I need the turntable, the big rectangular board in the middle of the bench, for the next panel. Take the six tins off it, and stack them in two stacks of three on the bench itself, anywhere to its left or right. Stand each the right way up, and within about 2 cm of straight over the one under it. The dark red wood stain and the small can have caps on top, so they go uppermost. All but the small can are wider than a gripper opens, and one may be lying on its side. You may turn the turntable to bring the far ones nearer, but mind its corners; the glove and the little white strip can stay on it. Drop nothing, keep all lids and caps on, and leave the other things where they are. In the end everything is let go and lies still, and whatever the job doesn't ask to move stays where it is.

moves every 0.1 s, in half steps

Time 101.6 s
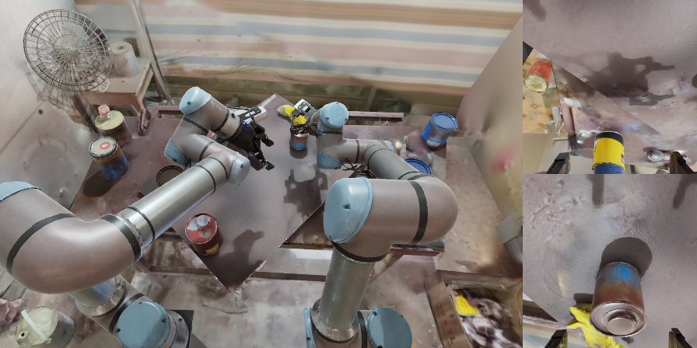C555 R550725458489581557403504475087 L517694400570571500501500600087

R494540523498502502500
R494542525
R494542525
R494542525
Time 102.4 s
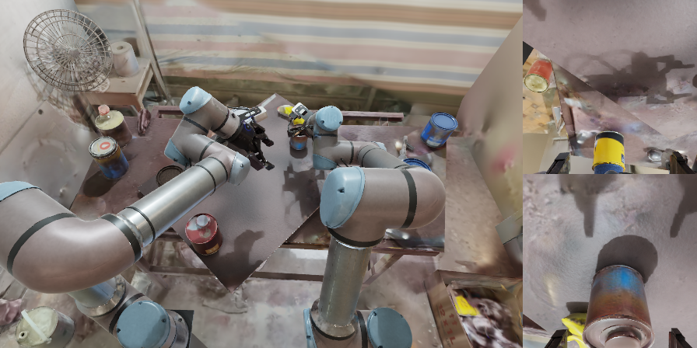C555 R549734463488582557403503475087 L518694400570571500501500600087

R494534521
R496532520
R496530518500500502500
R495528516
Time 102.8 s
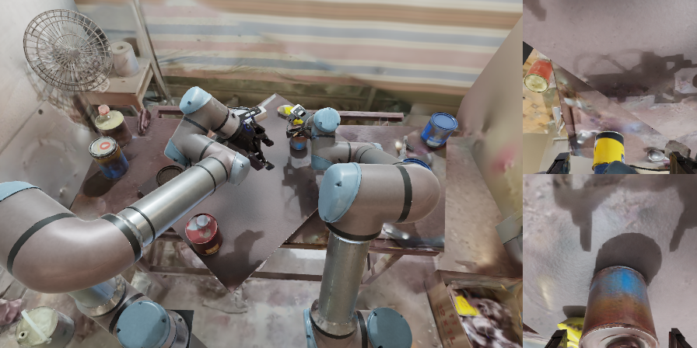C555 R548738466488582557403503475087 L518694400570571500501500600087

R495526514
R495524512
R497522512
R497518510
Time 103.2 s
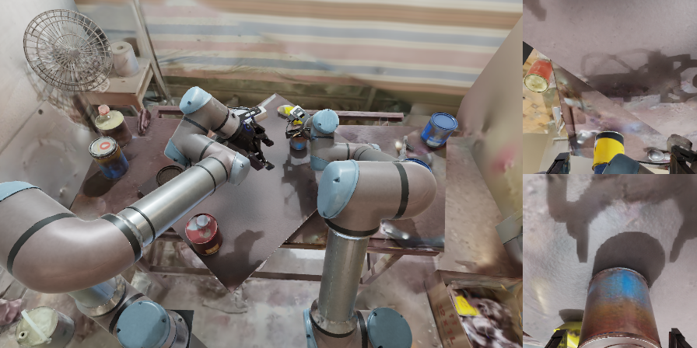C555 R548740467488581557403503475087 L518694400570571500501500600087

R497516510
R497514508
R497514508
R497512506
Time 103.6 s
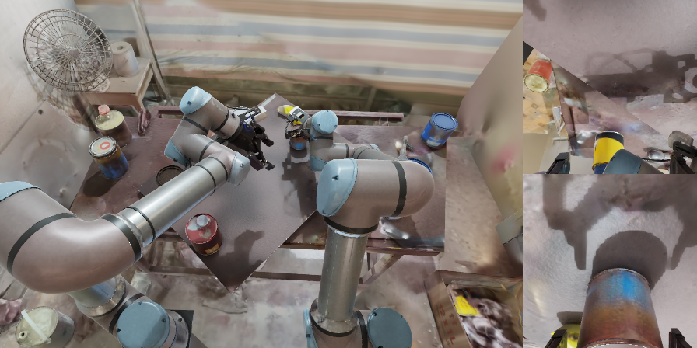C555 R548743468488581557403502475087 L518694400570571500501500600087

R497512506
R498508504
R498508504
R498506504
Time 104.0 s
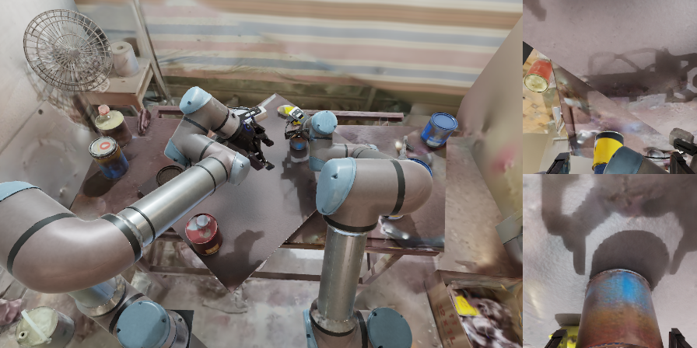C555 R547744469488581557403502475087 L518694400570571500501500600087

R498508504
R498508504
R498508504
R498508504
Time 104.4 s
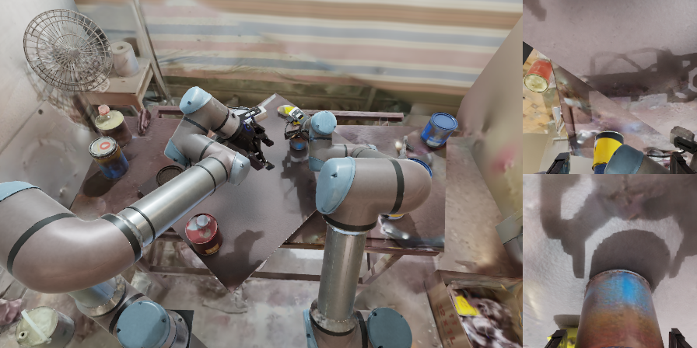C555 R547745469488581557403502475087 L518694400570571500501500600087

R498506504
R498506504
R498506504
R500508504
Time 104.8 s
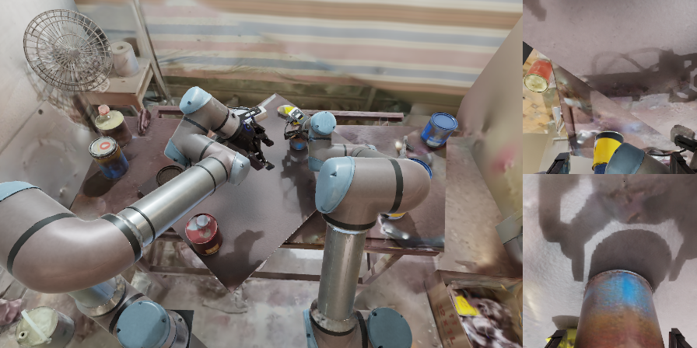C555 R547745470488581557403502475087 L518694400570571500501500600087

R500508504
R500506504
R500504502
hold
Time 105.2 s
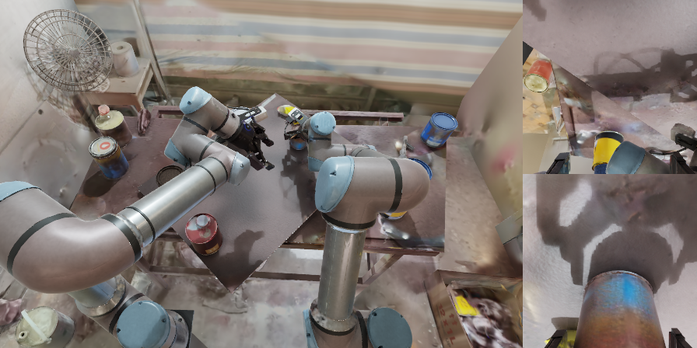C555 R547746470488581557403502475087 L518694400570571500501500600087

hold
hold
R500500500500500502465
R500500500500500502465
R500500500500500502465
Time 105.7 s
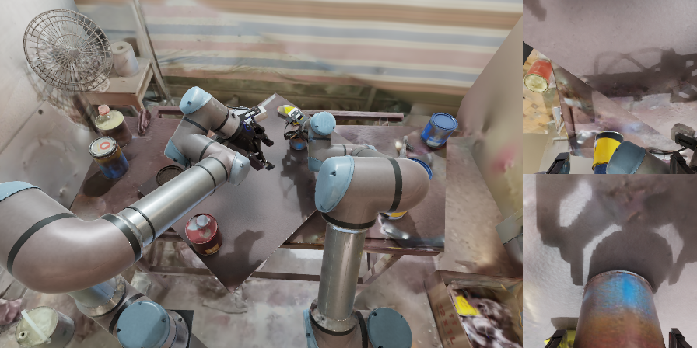C555 R547746470487581557403502475084 L518694400570571500501500600087

hold
R500502500500500500472
R500502500500500500477
R500502500500500500477
R500502500500500500477
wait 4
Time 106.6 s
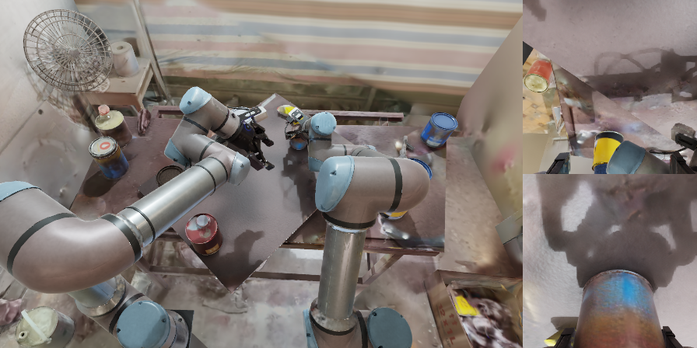C555 R547746471487581557403502475076 L518694400570571500501500600087

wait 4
R500488498
R500474498
R517444485
R532416471
R562394447
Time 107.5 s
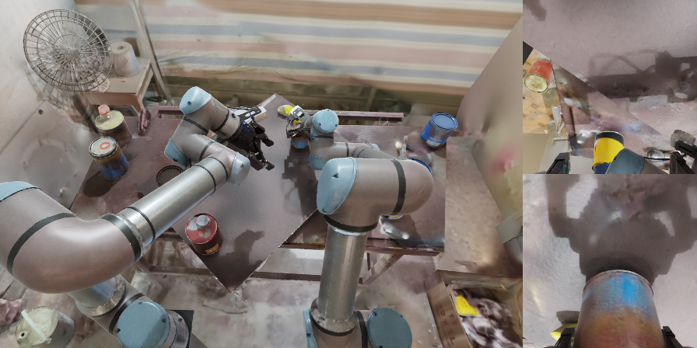C555 R548741469487581557403501475076 L518694400570571500501500600087

R584386425
R602382407
R584408425
R589410418
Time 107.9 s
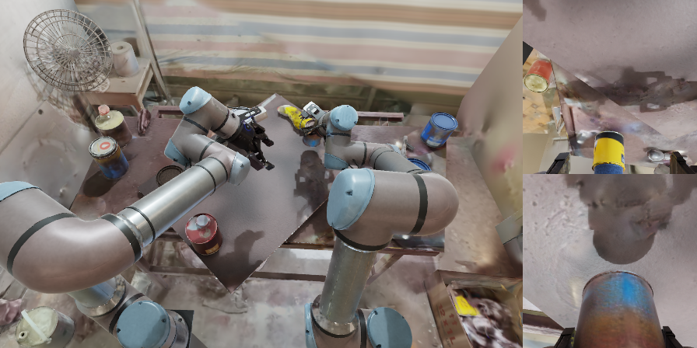C555 R559729460487581557403501476076 L518694400570571500501500600087

R595408414
R606400405
R616392396
R589416418
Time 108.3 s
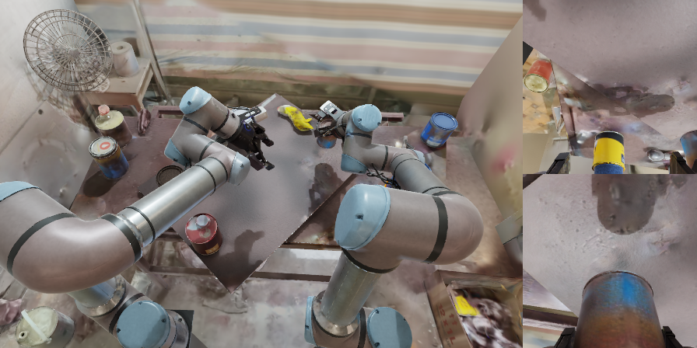C555 R571718449487581557403501475076 L518694400570571500501500600087

R591414414
R593410412
R604402403
R614392396
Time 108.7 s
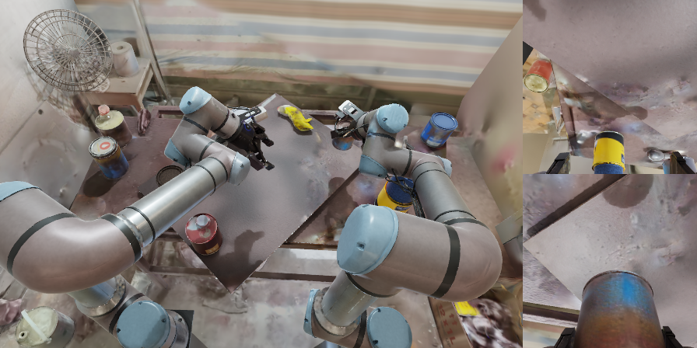C555 R583707439487581557403501475076 L518694400570571500501500600087

R589416418
R591414414
R595410412
R604402403
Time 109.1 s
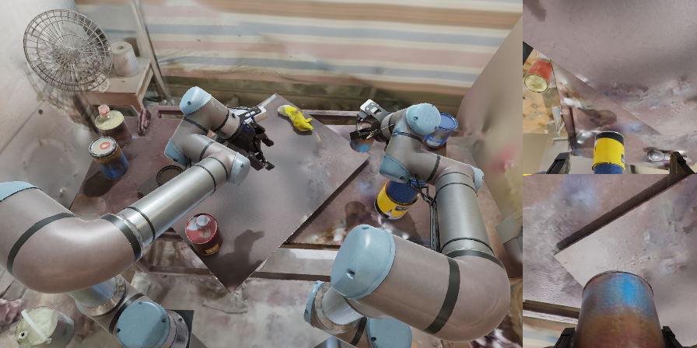C555 R595697428487581557403501475076 L518694400570571500501500600087

R606400401
R604400403
R588414420
R569430436
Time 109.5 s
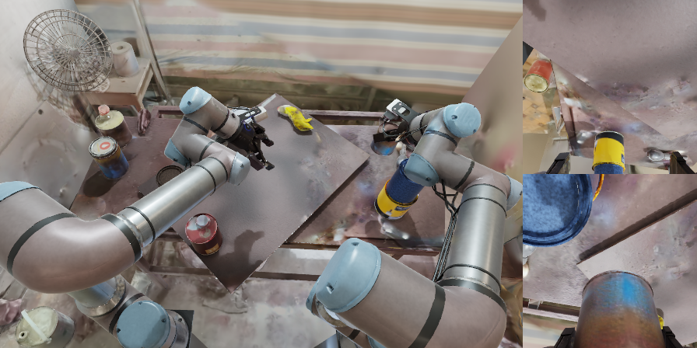C555 R607686417487581557403501475076 L517694400570571500501500600087

R545452458
R526468474
R513480485
R505488494
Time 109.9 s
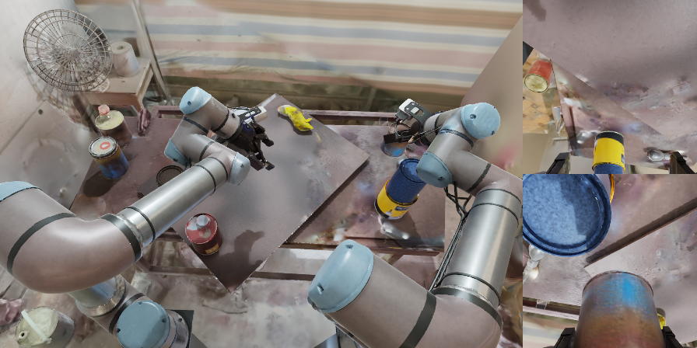C555 R611682413487581557403501476076 L518694400570571500501500600087

R504490496
R502492498
R500494500
R500496500
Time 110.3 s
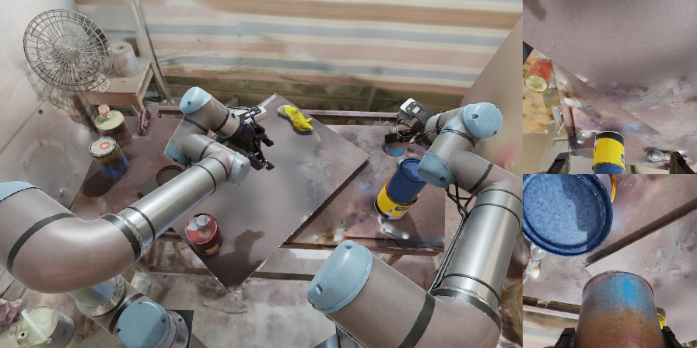C555 R612681412487581557403501475076 L518694400570571500501500600087

hold
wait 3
R527504484498498500490
R583512443494498503490
R632514400495498506490
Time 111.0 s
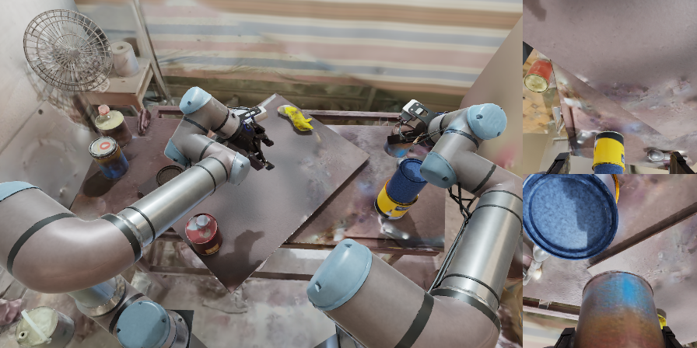C555 R615681410486582556403501475076 L517694400570571500501500600087

R641514390495500508490
R611510408497500508490
R571504438
R537502465
